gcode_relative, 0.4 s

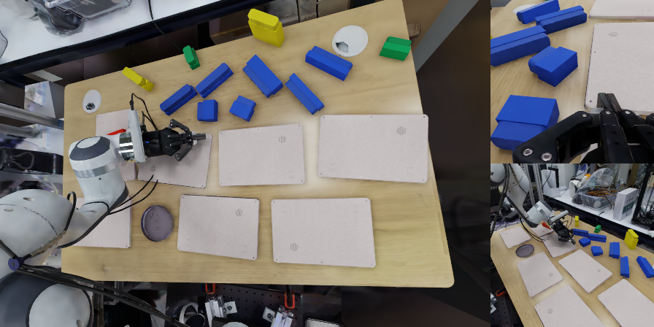R 594 136 57, 23 -88 -40, -97 -21 -11, 2. Camera 459 -199 700, 9 28 -95, 7 -96 -28

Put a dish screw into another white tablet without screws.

G91 G1 X0.1 Y-0.9 Z-0.8 A0.0 B0.0 C0.0 S0.3
